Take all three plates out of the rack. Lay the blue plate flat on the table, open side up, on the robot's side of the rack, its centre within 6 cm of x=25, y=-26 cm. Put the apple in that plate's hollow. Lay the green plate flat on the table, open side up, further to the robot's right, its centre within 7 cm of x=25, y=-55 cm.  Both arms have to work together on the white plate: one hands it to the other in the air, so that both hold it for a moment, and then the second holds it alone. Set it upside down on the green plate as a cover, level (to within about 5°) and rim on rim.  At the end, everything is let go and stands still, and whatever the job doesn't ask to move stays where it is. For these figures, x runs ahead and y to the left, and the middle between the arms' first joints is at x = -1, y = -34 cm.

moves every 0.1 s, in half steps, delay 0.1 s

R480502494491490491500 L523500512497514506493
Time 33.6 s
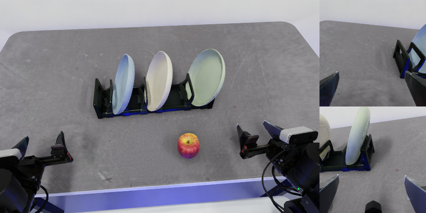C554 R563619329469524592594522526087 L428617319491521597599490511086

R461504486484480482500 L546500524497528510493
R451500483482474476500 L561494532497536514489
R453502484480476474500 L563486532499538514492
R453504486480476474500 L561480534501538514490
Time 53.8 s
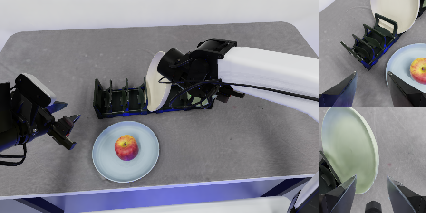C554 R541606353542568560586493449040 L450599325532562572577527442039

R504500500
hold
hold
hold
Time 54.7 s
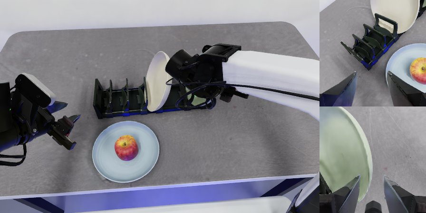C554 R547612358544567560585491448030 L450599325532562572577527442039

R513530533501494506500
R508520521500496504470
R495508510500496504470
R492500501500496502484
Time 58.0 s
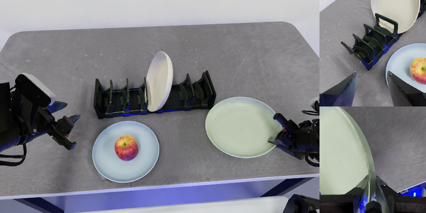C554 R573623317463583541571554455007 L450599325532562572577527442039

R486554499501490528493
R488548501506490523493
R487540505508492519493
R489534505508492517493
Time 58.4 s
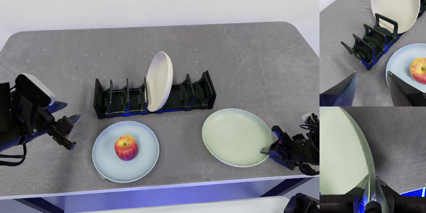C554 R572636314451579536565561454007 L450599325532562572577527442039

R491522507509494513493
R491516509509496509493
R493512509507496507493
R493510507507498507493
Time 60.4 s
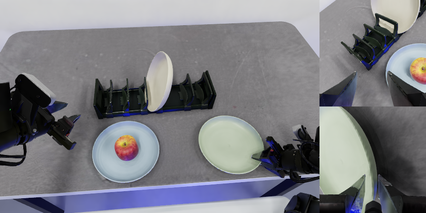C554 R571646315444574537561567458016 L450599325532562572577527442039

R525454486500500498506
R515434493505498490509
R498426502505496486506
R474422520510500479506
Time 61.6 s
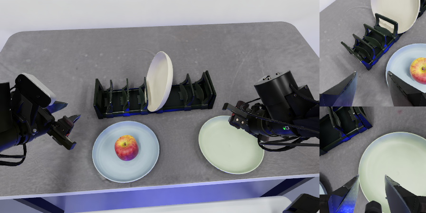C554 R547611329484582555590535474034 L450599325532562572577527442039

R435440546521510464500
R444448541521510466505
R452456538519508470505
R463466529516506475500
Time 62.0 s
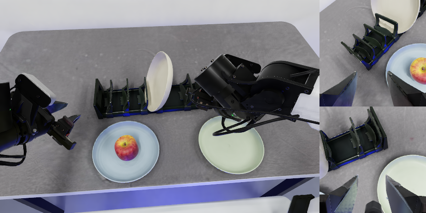C554 R533602337503576564595517475038 L450599325532562572577527442039

R459476530517506473500
R450482536517506467500
R463490527514504475500
R465498527516504475500
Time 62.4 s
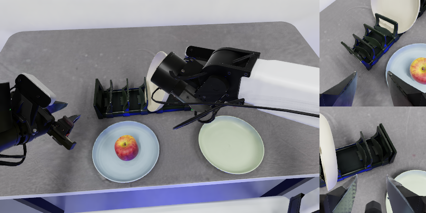C554 R524599342516569570597503476038 L450599325532562572577527442039

R455502534519504470500
R463506527514504475500
R468504523514504477500
R465498527516504477500
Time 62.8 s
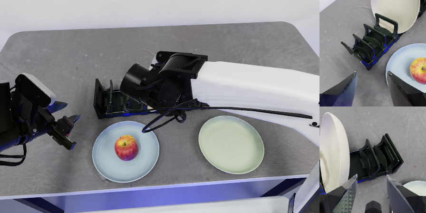C554 R516600348526560575596490474038 L450599325532562572577527442039

R462506525514502475500
R481504514509502485500
R485500513509502487500
R482498516511502487500
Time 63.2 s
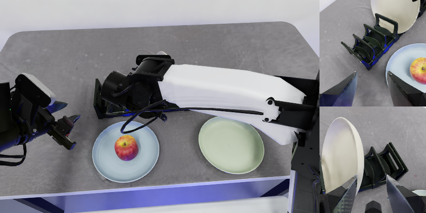C554 R510602351532554578595481474038 L450599325532562572577527442039

R481502514509502487500
R485502511507502489500
R487500509509502491500
R489500509509500491500
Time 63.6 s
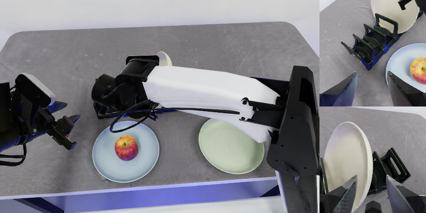C554 R507602353536549580593476473038 L450599325532562572577527442039

R489500509507500491500
R487500509507500491500
R491502505505500490500
R496500504505502492500
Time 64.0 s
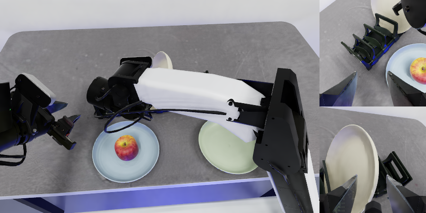C554 R504603354537546581592473472038 L450599325532562572577527442039

R500498502504502496500
hold
hold
hold
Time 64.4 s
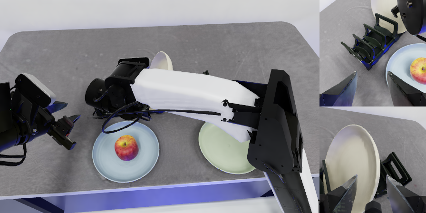C554 R504603355538544581592472472038 L450599325532562572577527442039

hold
hold
hold
hold
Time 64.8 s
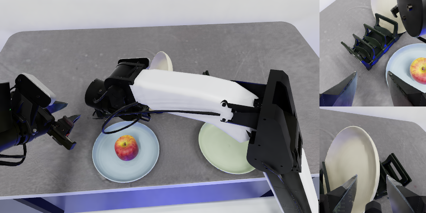C554 R504603355539543581592472471038 L450599325532562572577527442039

hold
R514508525502498498491 L505490507491498491500
R527514551502496496491 L511480513480496482500
R525506555502496500495 L511484509480496482500
R518500548 L513486507476494478500
R510506541 L515480511470492473500
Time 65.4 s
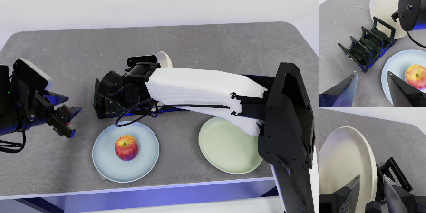C554 R509606363539542582591469472030 L452594328536566565580513442039

R505504529502498502470 L519476516467490471500
R501498514502498504470 L519476514465490471500
R494494501500498504484 L519476512465490471500
R498498502498498504492 L519476512465490471500
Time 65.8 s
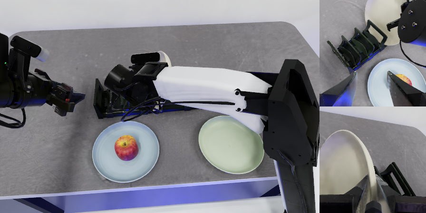C554 R510607366538541583591470473008 L455588332545571554584488447039

R500498502498500502492 L519478512465490469500
R500500502500500502492 L519478512465492469500
R510472499 L517478510468492473500
R518444498 L515480507470492475500
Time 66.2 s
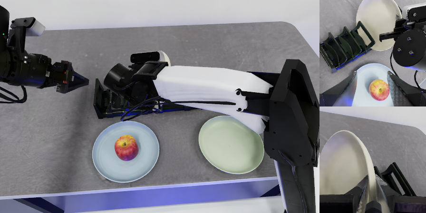C554 R510606366537542583592471473007 L458583336555572542582463456039

R524430496 L514484505474494479500
R531422493 L514484505474494479500
R531422493502500496494 L515482507474494477500
R527430492 L513484507476494480500
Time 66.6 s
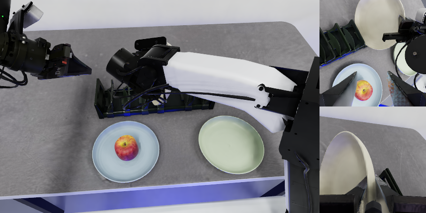C554 R514594365537543582592470474007 L461579338563570534578447466039

R533438487509496493494 L527484509474494477500
R540444480513490485494 L541482514468492475500
R542452478520486482494 L561486516466492473500
R540462478522484480494 L571492515468492473500
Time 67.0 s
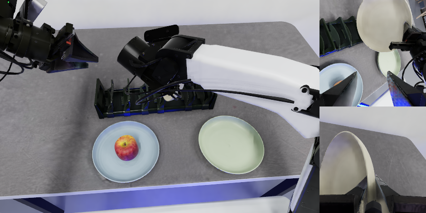C554 R522586361535536586591463479007 L468576341571566526570432480039

R528474482520488484494 L557494511476492480500
R526474482519488486494 L557494515478492482500
R530476479520484484494 L565496518476492480500
R528474480519486486494 L563498516478494480500
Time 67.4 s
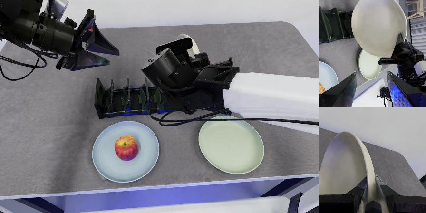C554 R528585357531526592587454484007 L478575343577560521563423492039

R528470480521486486494 L563496518478492480500
R532474477522484484494 L569496518476492480500
R528472480519486486494 L565498518478494482500
R528470480519484488494 L562496520476492482500
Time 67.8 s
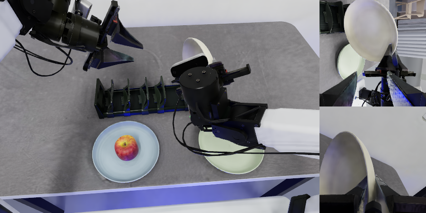C554 R535584353524513596582444487007 L491574346583553516553415505039

R532474477520482484494 L568494520476492480500
R528474480517484488494 L563494518478494482500
R528474480517482488494 L564496520478494482500
R528478477517480486494 L564498520478492482500
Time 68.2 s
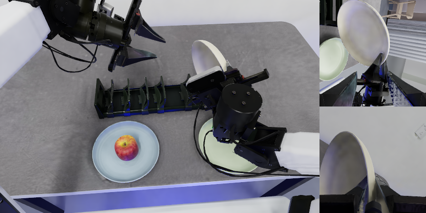C554 R543582348515501599575435489007 L505573350589544512541411521039

R526478478517482486494 L560496520480492482500
R511478487515486493494 L537500513485496489500
R499480494510492501494 L529506511487496491500
R494484497506494505494 L529506511487496493500
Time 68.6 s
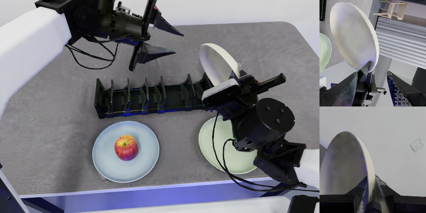C554 R547581346508494599570429490007 L513571352592537512532410531039

R496486498506496505494 L531506511489496493500
R494486497504496504494 L525510510489496493500
R496486498503496506494 L521506510492496495500
R496488500504496504494 L517508510492498497500
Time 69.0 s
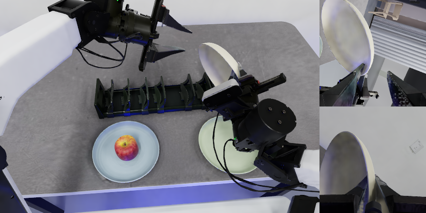C554 R547580345508494600571430490007 L518570353594533511527411536039

R496492500 L517512510492498497500
R498496500 L515508509494498495500
L517504510494498495500
L511510507494498497500
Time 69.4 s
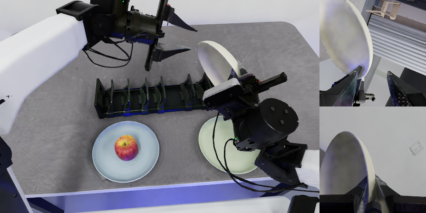C554 R546580345507493600572431490007 L521570354595531511524411539039

L508512505
L504510504
L502512504
L500512504
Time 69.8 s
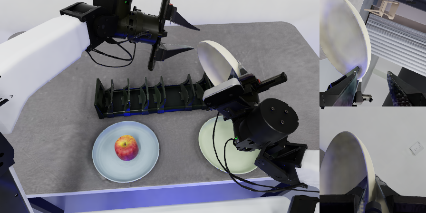C554 R546579345507492600572431490007 L522570354595530511523411540039

L500514504
L500512504
L500508504
L500504502
hold
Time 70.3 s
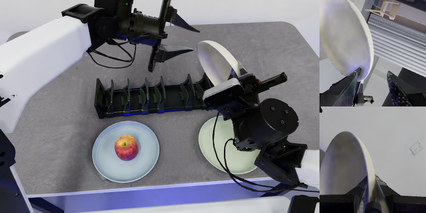C554 R546579345506492600572431490007 L522572354595531511524412540039

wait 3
L524508506502504498494
L543516510502508496494
L546514506502510496500
L538502504505508494495
L532494503505506494495
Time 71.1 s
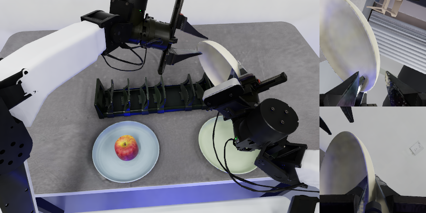C554 R546579345506492600572431490007 L530576356595530507525411539032

L528496503503506494500
L522498500502504496500
L514496499
L514492499
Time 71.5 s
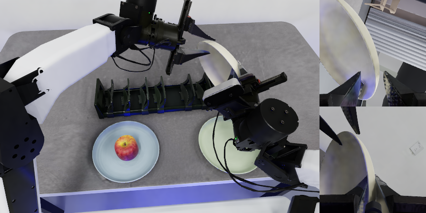C554 R546579345506492600572431490007 L534577356596528505524411538030

L516494501
L518498502
L516498501
L512496501
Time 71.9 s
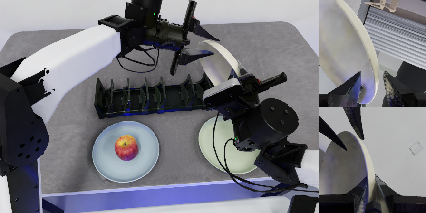C554 R546579345506492600572431490007 L536578357596528505524410537030

L508494501500502498470
L504492500500502498470
L502492500500502498485
L502498496500502500494
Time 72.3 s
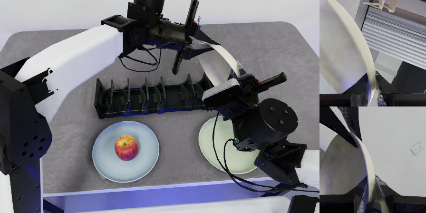C554 R546580345506493600571430490007 L537577357596527505523410537006

L502498496500502500494
L500498498500502500494
L500498496
hold
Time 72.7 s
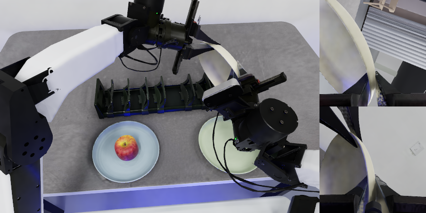C554 R546580345506493600571430490007 L537577357596527505524410537006

hold
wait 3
R502498500500500502524
R502498500500500502524
R500502500498500500517
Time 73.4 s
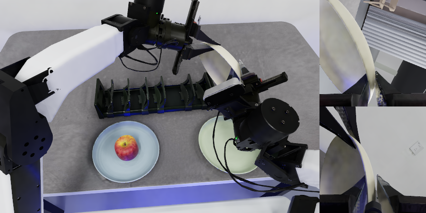C554 R547578345507491599574433489027 L538577356596527503524410537006

R498510500497500494500 L499498506
R498510500497500494500 L499498506
R498508500 L499498506
R498506500 L499498506
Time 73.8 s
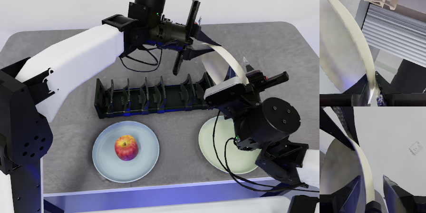C554 R546579345506492599573432490029 L538577356596527503524410537006

R503506470 L499498506
R506508440496500500500 L500498504
R509506445
R531506453486502501500
